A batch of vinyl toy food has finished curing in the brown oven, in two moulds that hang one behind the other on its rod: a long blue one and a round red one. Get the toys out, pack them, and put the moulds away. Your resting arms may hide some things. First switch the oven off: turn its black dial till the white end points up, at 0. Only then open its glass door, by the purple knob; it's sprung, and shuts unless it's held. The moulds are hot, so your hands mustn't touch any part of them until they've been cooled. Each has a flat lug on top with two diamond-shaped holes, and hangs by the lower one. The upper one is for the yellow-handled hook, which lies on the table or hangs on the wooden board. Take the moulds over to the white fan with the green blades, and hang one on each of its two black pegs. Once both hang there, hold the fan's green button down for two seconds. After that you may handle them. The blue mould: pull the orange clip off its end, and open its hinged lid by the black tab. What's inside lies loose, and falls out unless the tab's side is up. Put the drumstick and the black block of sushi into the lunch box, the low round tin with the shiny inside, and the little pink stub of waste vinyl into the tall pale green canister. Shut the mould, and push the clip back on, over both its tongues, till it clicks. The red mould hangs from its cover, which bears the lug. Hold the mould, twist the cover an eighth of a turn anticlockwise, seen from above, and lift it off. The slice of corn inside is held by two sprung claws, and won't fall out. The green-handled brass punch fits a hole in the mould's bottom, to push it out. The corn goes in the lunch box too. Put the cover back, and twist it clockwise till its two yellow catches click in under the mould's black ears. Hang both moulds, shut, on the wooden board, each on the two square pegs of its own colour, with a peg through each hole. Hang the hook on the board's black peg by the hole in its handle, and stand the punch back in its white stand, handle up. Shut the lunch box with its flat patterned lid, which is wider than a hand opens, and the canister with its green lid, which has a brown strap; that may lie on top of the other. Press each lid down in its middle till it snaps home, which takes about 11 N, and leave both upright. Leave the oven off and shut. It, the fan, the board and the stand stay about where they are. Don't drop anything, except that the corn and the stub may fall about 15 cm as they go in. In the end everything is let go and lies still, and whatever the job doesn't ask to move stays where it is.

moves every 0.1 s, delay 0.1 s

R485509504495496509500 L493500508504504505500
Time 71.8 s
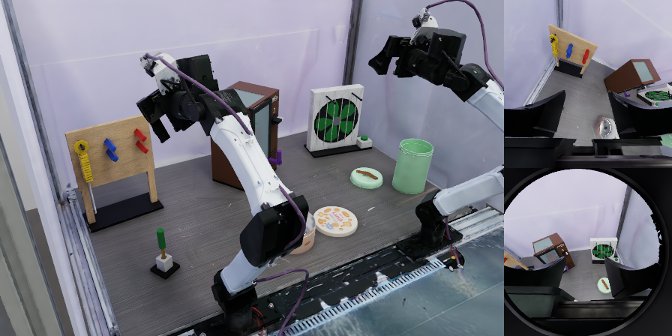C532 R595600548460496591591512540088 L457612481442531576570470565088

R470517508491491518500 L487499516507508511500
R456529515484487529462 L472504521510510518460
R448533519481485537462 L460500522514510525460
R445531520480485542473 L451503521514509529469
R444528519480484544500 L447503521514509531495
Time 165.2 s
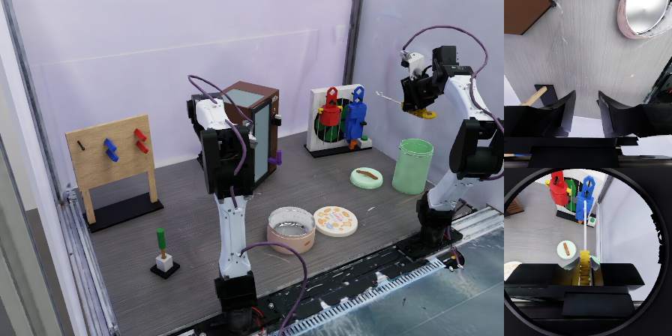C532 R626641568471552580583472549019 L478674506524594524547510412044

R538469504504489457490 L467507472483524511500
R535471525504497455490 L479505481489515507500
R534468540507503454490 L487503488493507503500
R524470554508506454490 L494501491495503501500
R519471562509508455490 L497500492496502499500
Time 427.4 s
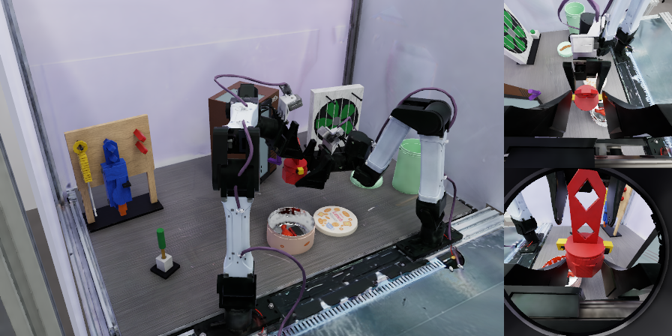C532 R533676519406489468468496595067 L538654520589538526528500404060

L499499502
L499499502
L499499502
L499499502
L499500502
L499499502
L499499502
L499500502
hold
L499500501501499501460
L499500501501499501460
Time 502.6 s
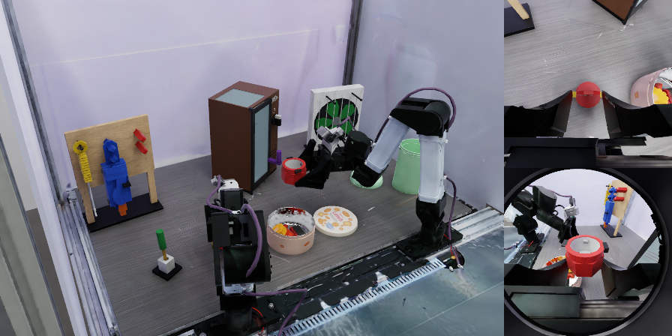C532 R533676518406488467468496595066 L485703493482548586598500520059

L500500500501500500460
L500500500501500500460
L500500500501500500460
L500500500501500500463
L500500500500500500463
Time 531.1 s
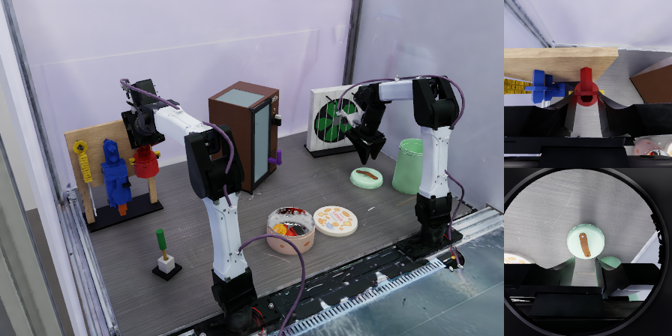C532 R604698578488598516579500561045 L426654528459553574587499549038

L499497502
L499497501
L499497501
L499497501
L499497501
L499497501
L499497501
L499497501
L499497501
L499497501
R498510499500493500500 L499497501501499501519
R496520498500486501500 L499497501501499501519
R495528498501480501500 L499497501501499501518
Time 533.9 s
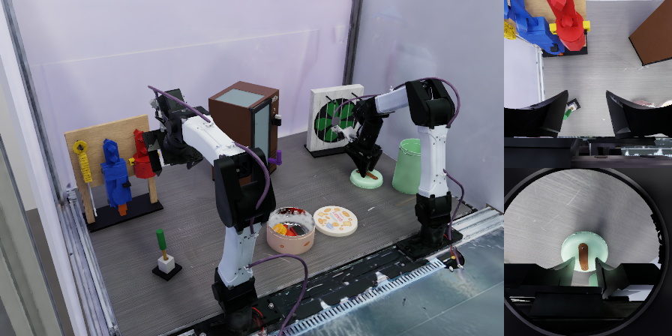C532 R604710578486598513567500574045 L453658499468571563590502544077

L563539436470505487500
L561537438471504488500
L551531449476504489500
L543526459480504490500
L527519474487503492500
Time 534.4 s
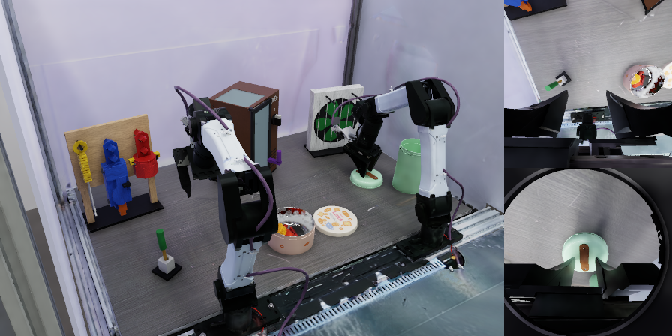C532 R603711578485598513567501575045 L475665483481586548594502534078

L518515485491502495500
L511514489493501496500
L509514490493501496500
L507515489493500496500
L506515489492500497500
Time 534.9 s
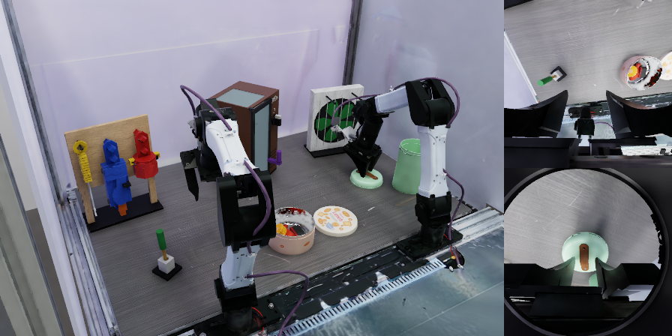C532 R603711578485598513566501575045 L479665481484588546595501532078

L506515489492500497500
L506515489492500497500
L505513490493500497500
L504510493495500497500
L502506496497500498500
L501503499
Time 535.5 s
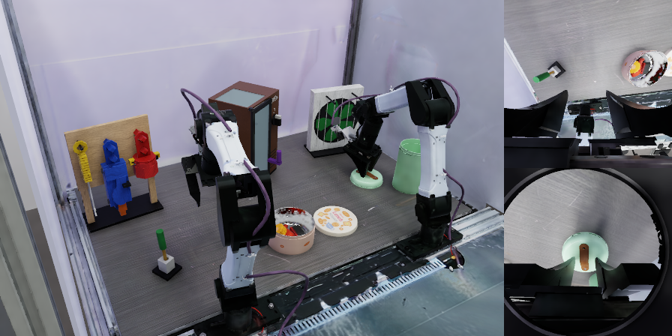C532 R603711578485598513566501575045 L480668478486590541595501532078

hold
hold
hold
hold
hold
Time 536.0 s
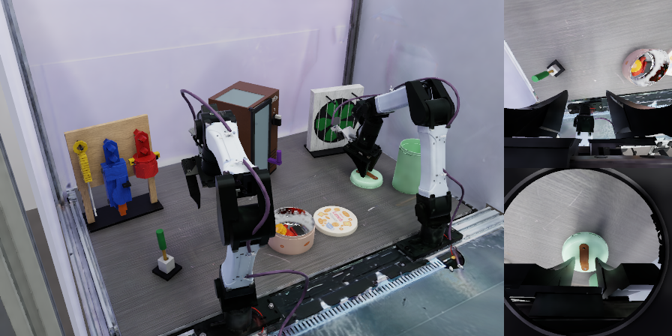C532 R603711578485598513566501575045 L480669477486591539595500532078

hold
R500501499
R500502499
R500503499
R501504498
R501505498
R501506497
R500504499500500500460
R500502500501500500460
R502492496500501499467
R505483494499503498480
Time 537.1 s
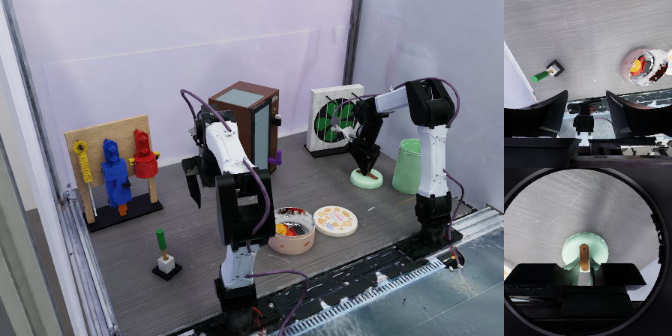C532 R603711578485598513566500575021 L480669478487591539595500532078

R507469488497507496480
R508455485497511495480
R505438477498518495490
R503426469500524495490
R500418463501527496490
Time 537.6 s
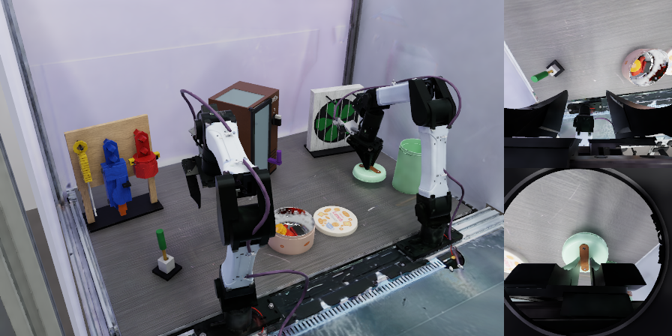C532 R604701576489599510573501568021 L480669478487591539595500532078

R499417460501528497490
R507424464500529498490
R516432468500528498490
R526445476499525499490
R533454482499522501490
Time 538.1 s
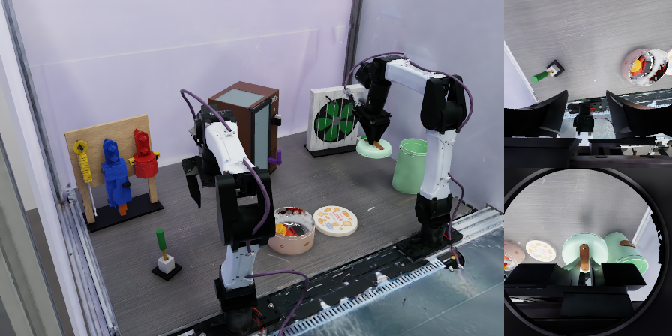C532 R603672567493598516589499546021 L480669478487591539595500532078

R548466492499519501490
R559475500500516501490
R562482505501514501490
R561485507502512501490
R549495508503507500490
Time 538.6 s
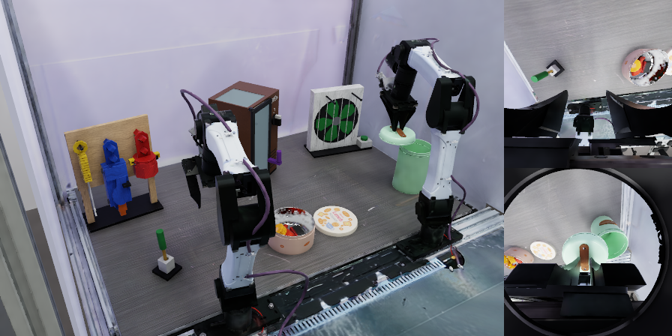C532 R620662568496598517597500523021 L480669478487591539595500532078

R539505509503503500490
R526514508
R518518508502497500490
R512516504500498500490
R508511501500499500490
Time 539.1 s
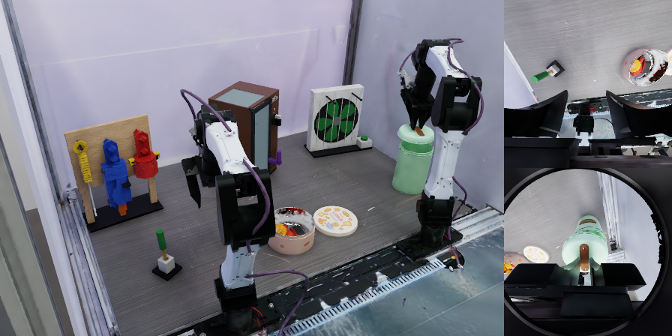C532 R637663570497598519599500514021 L480669478487591540595500532078

R505506501
R503505500
R501505500
R501505500
R501505499
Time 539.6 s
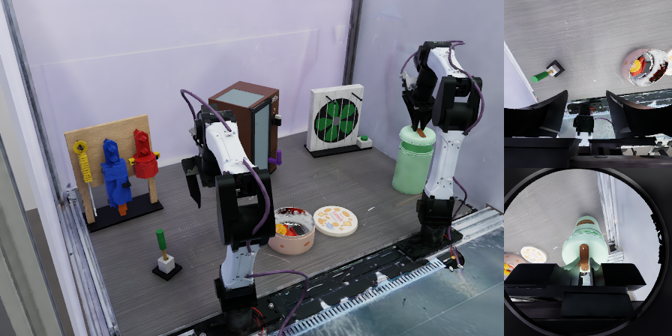C532 R638664570497598519599500515020 L480669478487591540595500532078

R501505499
R501503499
hold
R501497501
R500497500
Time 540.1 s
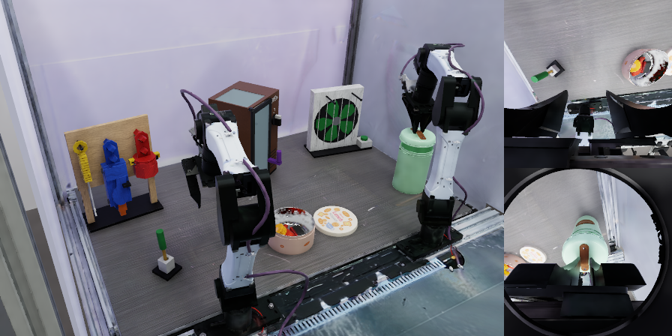C532 R638666570497598518599500515020 L480669478487591540595500532078

R500498499
R500498499
R500497499
R500498499
R500498499
hold
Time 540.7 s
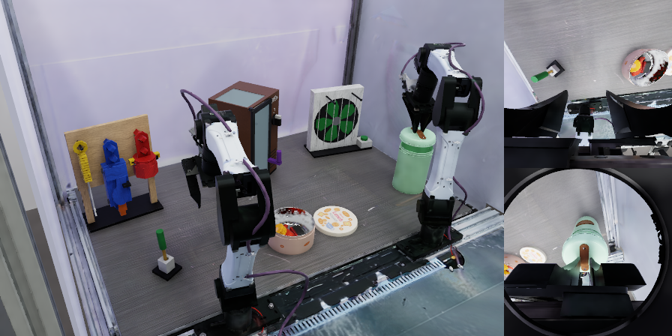C532 R638665571497598519599500515020 L480669478487591540595500532078

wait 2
R500503500498500500490
R500507500497500500490
R500509500496500500490
R500512499495500501490
R500514499494500501490
R500516500493500501490
R500514501494500500490
R499513501494500500490
R499512501495500500490
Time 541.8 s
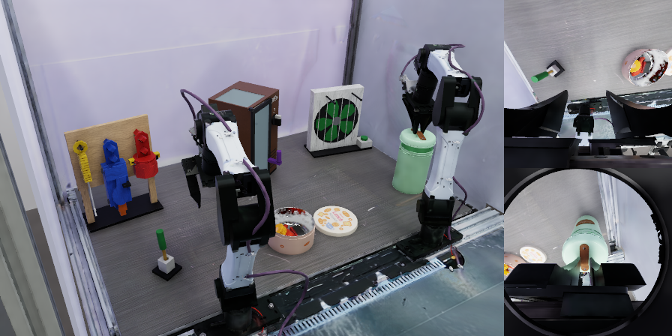C532 R638666570497598518599501515020 L480669478487591540595500532078

R500511500495500500490
R500511500495500500490
R500511500495500500490
R500510500496500500490
R500507499497500500490
R500502499
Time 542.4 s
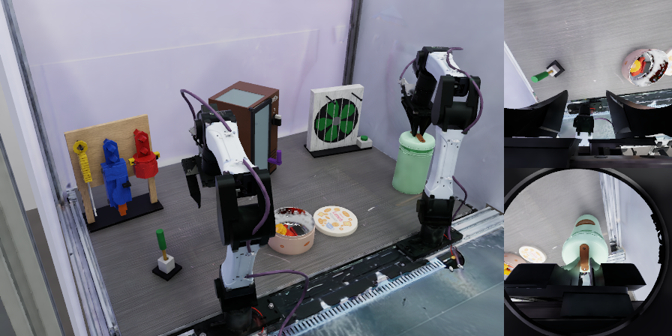C532 R638669570496599514599502515020 L480669478487591540595500532078

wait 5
R500499501
R500500501
R500501501499500500490
R500503501
R500505501497501500490
R500506501
R500507501497501500490
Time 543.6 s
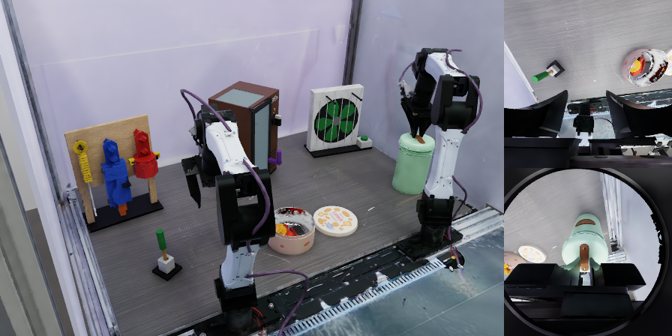C532 R638670570496599512599502515020 L480669478487591540595500532078

R500504501498500500517
R500502501499500500517
R500501500499500501515
hold
hold
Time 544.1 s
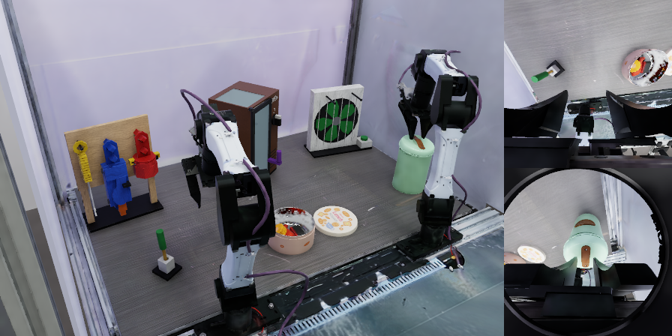C532 R639672571496599511599502515036 L480669478487591540595500532078

hold
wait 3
R499498501
R499498501
R500498501
hold
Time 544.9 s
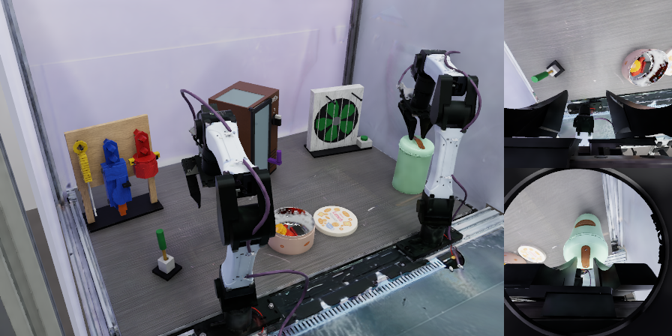C532 R638672571496599510599503515036 L480669478487591540595500532078

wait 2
R500503500
R500506500
R500511499498500500500
R500517498496500500500
R500522496494500500500
R500525496493500500500
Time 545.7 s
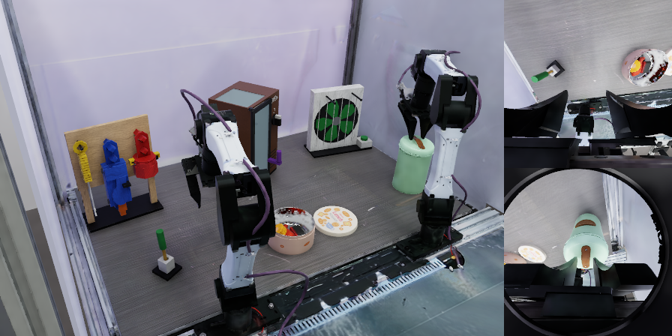C532 R638673571496599509599503515036 L480669478487591540595500532078

R500525496493500500500
R500526496493500500500
R500529495492500500500
R501528495492500500500
R501528495492500500500
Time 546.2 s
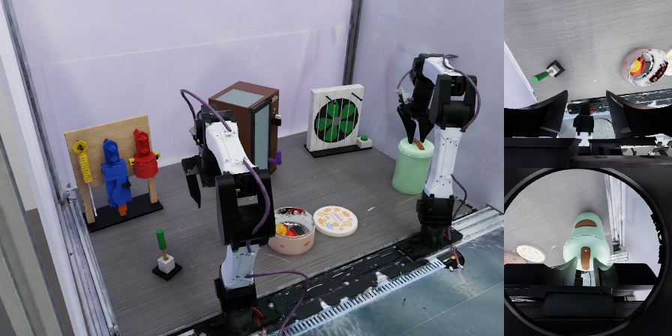C532 R638675570495600506599504514036 L480669478487591540595500532078

R501528495492500500500
R500528495492500500500
R500528495492500500500
R500527495492500500500
R500526495493500500500
R500522496494500500500
R500519497496500500500
R501515498498500500500
R501510499500500500500
R500508500501500499500
R500506500
R500506500
R501507500
R501507500
R501507500
R501507500
R501507500
R501507500
R502507500
R498500494497501500500 L509501500502505502500
R494494487493501501500 L519501501503510503500
R489479486494502501500 L540501497506519506460
R486465488496505501500 L557502491508525507460
R472471490500510501500 L567503486509529508460
R459484488501515500500 L568501486511529508460
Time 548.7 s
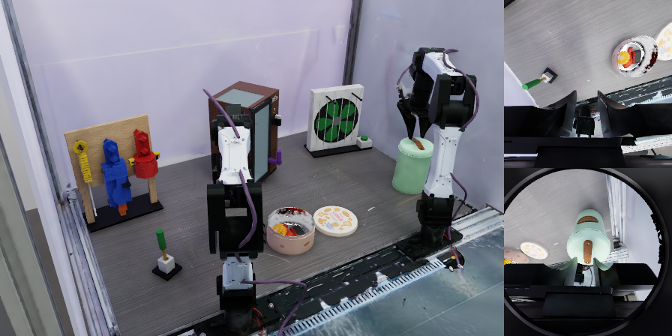C532 R637669570495600506599504513036 L495667477494587548600502508038

R443497481502519501500 L569504489510529508464
R434498478506522500500 L570507492509529508481
R431494476510522501500 L572507494510531508500
R432492480513521501500 L573507496511533508500
R437500482511518501540 L573510499512535507500
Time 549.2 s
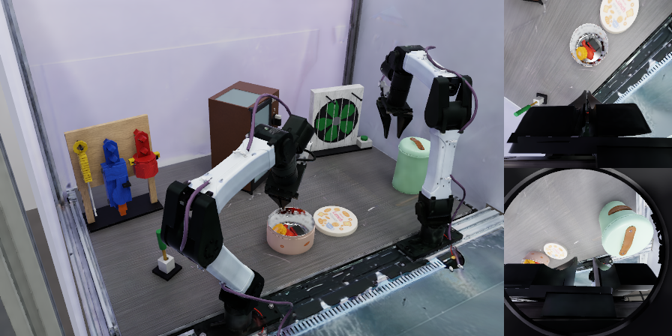C532 R616667563495600507600505502036 L524666471515581556592510462000

R440509483508515500540 L573514503512537506500
R444525482503511500532 L569521511513537506500
R446534482499508499505 L566525516514538507500
R450544479496503500500 L559532527514536507500
R452549478493500501500 L554534536515535508500
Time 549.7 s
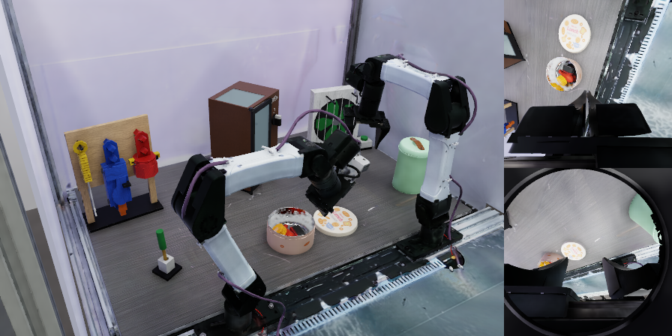C532 R589672553494599511600506495078 L553672471536577553561523425000

R456560477490496499500 L547540544516533508500
R459565476488494499500 L543544548516533509500
R462567476487493498500 L540542552516530508500
R466566474487493497500 L542536554516529508500
R469552483491494498500 L531537541512524508500
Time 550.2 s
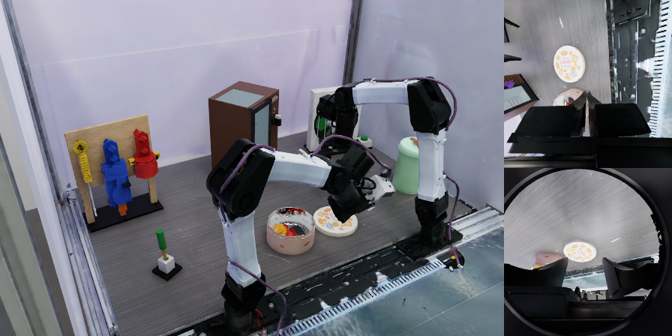C532 R573693543497600495600503504078 L569690486544576547527539412000

R473539490494495499500 L521536530509519509500
R484524495498497499500 L510525516505512507500
R492513498500499499500 L502517508502506506500
R496504500 L500507505501502503500
R497501501 L500500505
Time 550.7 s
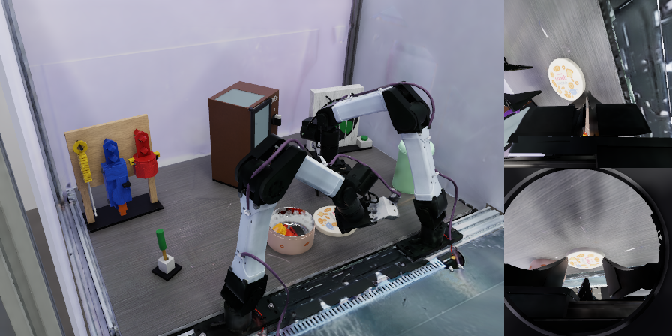C532 R566706539501599487599500510078 L574705493541580543506544411000

R498501500 L500498505
R498501500 L500498504
R498501500 L499499504
R498501500 L499499504
L499499504
L500499503
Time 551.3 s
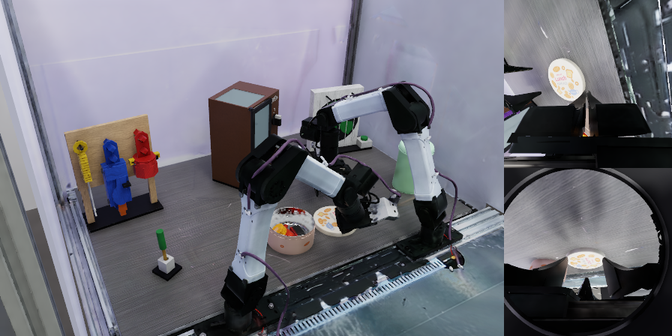C532 R566706539501599487599501510078 L574705494541580543506545411000

L500499503
L501499502
R502501501
hold
hold
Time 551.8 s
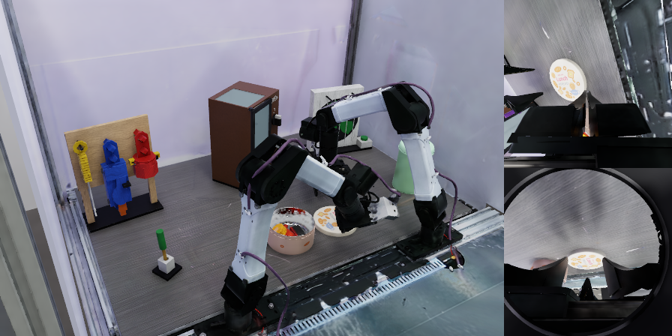C532 R565706540501599488600501510078 L574705494542580543505545411000

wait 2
R502507498 L497508498
R503515496 L494517496499500501500
R502522495 L495524497
R502527494 L493532496499501502500
R501525494 L492534495498501503500
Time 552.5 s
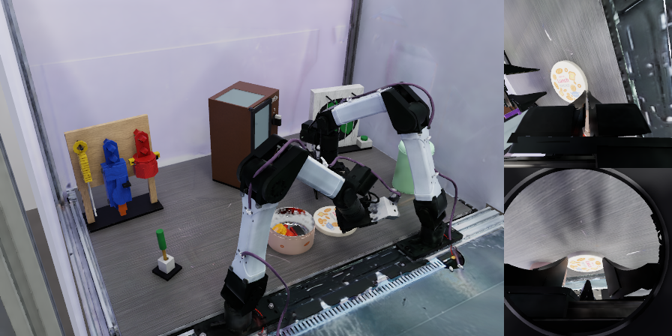C532 R566709539501599489600500510078 L575706495543579544506546412000

R501524493498500499500 L491530496498501503500
R503519491 L494521498
R503514491 L496515499
R504511490 L494515496
R505508490498500498500 L492516494497500502500
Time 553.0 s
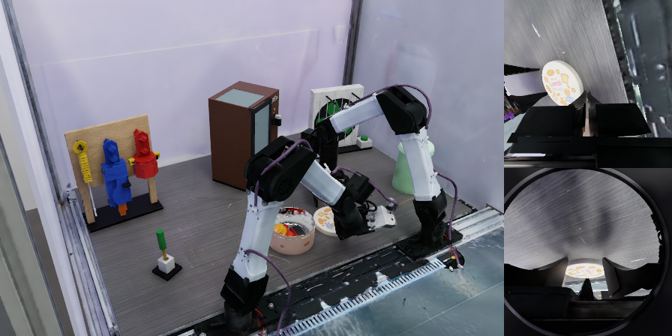C532 R566716537501599488599500510078 L574713496542579544506546412000

R501503495499500499500 L495510496498500501500
R497499499500500501500 L498505498499500500500
R497499500 L498504497
R497499501 L498504496
R498499500 L498504496
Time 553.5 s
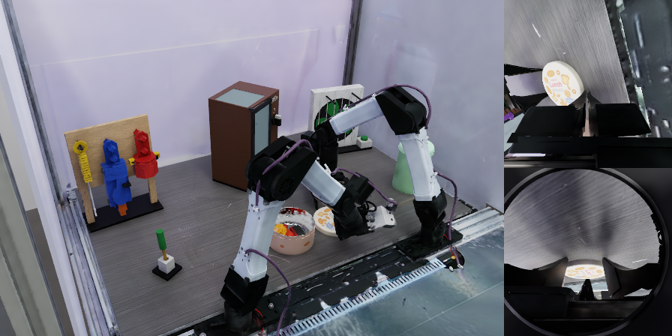C532 R566717536502599488599500510078 L574714497542579545506547412000

R498499500 L498505496
R498499500 L497505496
R498499500 L497505496
R498499500 L497505495
L497505495
R498499500 L497505495
L497505496
L498503497
L500501498
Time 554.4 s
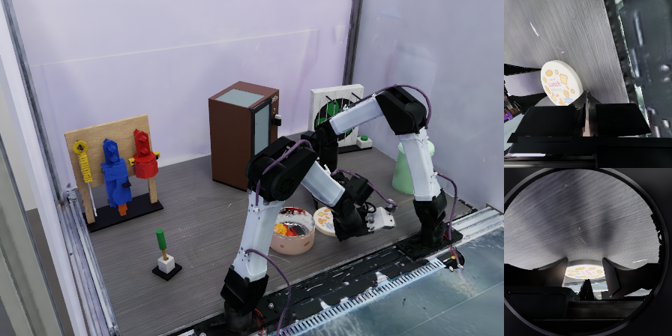C532 R566717537501599488599500510078 L574714497542579545506547412000

L500501498
hold
hold
hold
hold
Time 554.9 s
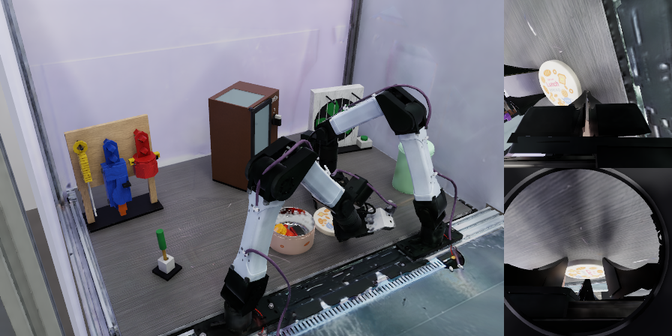C532 R565716537501599488599500510078 L574715496542580544506546411000

hold
R503501496498500499500 L500499502501500500500
R505501491497500498500 L499498505502499500500
R507501485496500498500 L498498508503498500500
R509501480495500497500 L498498511504498500500
R512501475494500496500 L497499513505497500500
R515501472494500495500 L497500515505497500500
R515500473494500496500 L496500515505497501500
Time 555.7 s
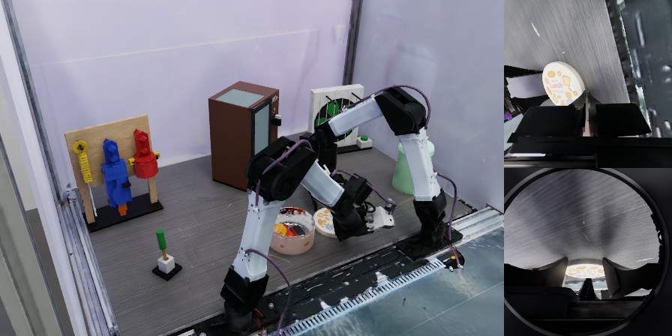C532 R565717534501599486599500511078 L574715497542579545507547412000

R517500471493500495500 L497499517506496500500
R517500470491500495488 L497498518507496500500
R517500469489501494488 L497498519508496500500
R517500467488501494490 L496497519508495500500
R518500464486500493495 L496497520509495500500
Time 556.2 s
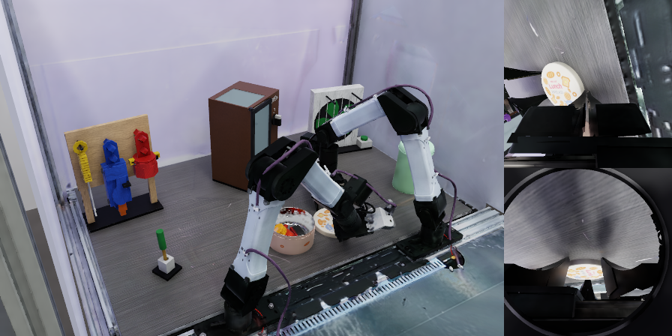C532 R565717534501599490599500511071 L574715497543579544506546412000

R518499462485500493500 L496496520509494500500
R519499461485500493500 L496496520510494500500
R518498461485500493507 L497494520510494500500
R518498461485500493500 L498491519510494500500
R518497462485500493500 L498489517509495499500
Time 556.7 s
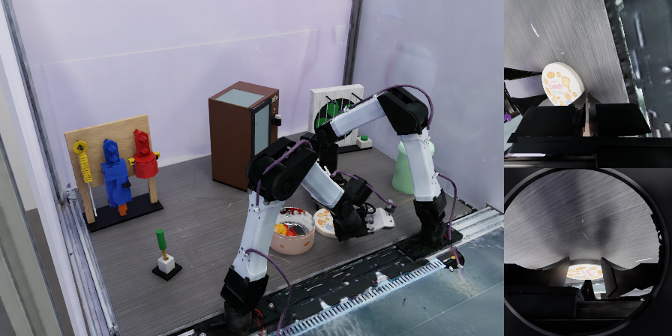C532 R565717534501600490599500511070 L574715497543578545507547412000

R517495462485500494500 L499486517509495499500
R517494463485500494500 L500483516509495499500
R517492463485500494500 L500480516509495499500
R517490463485500494500 L500477515509495499500
R517488463485500494500 L499474515509495499500
R518486463485501494500 L499471516509495499500
R518483464485500494500 L498468516509494499500
R518479465486500494500 L498463518510494499500
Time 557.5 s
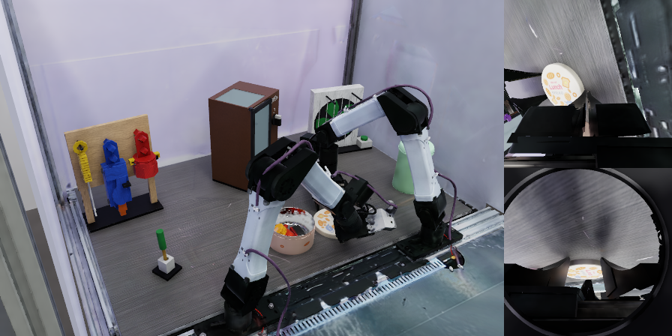C532 R565717533501599489599500511068 L574715496542579544506547412000

R518475466486500494500 L499458519510494498500
R518472467487499494500 L500453522511494498500
R519471468487499494500 L501450523511493497500
R519474469488498494500 L502451524512493497500
R518477470488498494500 L502453524513493496500
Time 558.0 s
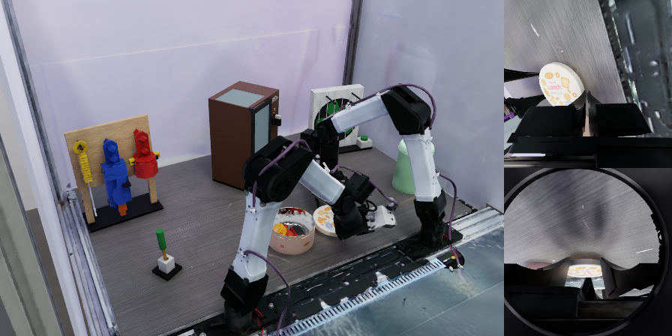C532 R565712532501599487600500509068 L574711495541580543505545411000

R518483469488498494500 L501460523512494496500
R518487469488498494500 L501466522512494497500
R518490469488498494500 L500471522511494498500
R519490469488498494500 L500472522511494498500
R519490469488499494500 L500471522511494498500
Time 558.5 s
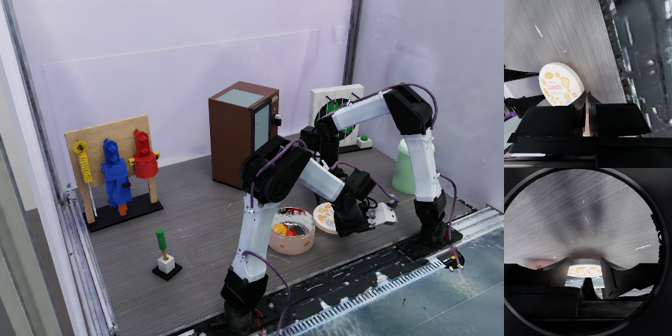C532 R565710531501599487600500509068 L574709494541580543505545411000

R519490470488499494500 L500471522511494497500
R519490469488498494500 L500471522511494497500
R519490469488498494500 L500471521511494497500
R519491469488499494500 L501471522512494497500
R520493471488499493500 L501471522512494497500
R520496472487499492500 L501472523512494497500
R519497473487499492500 L500472524512494497500
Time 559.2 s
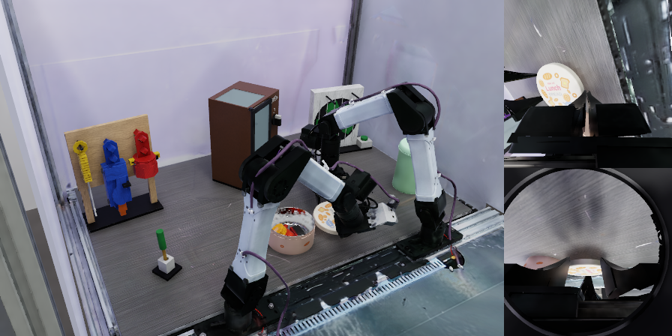C532 R565708531499599488599502510068 L574709494541581543505545411000

R519497473488499492500 L500472524512494497500
R519497473488499492500 L500472524512494497500
R519497473488499492500 L500472524512494497500
R519497473488499492500 L500472524512494497500
R519489473487499492500 L499464524512494498500
R519480472487499492500 L498457523512494499500
R521470471486499491500 L497447522511494499500
R522461471487499491500 L496441522511494499500
R520458471487499491500 L495437522512494499500
R518459469487499491500 L494437523512494498500
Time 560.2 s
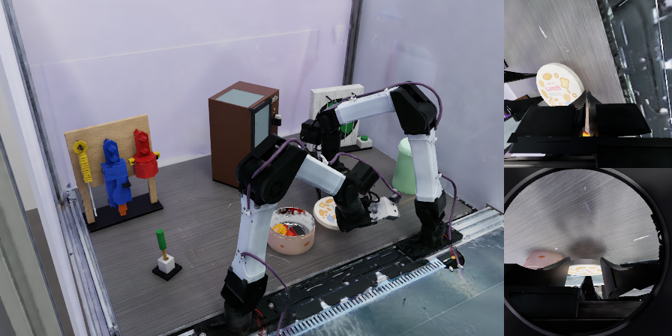C532 R565702530500599486600502510068 L574703493540581542504544410000

R511467469487500491500 L488449518511495499500
R505474468487501492500 L482461514510495500500
R495483467487501493500 L477468511510496499500
R487490467488501493500 L472474510511496499500
R481495467488501493500 L467479509511496499500
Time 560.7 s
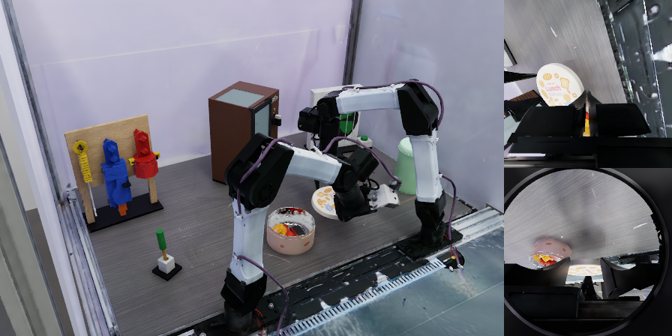C532 R562692528499599487599502511068 L571693491541581542505544410000

R478500467488502493500 L463483508510497500500
R479501468488502493500 L464484508510497500500
R480500469489502493500 L465483508511498500500
R480501469490502493500 L466484508511498500500
R481502469490501493500 L467485508511498500500
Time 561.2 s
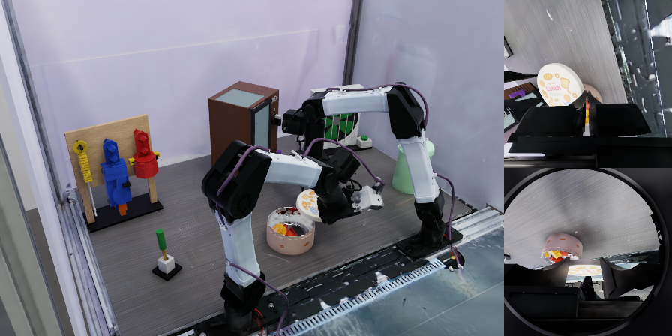C532 R549691523499599485599503511068 L559692486542581542506544410000

R481503470490501493500 L468487508511498501500
R482503470490501492500 L469488508511499501500
R482503470490501492500 L469489507511499502500
R483503470491501493500 L470490507510499502500
R490502473491501493500 L478490509510499502500
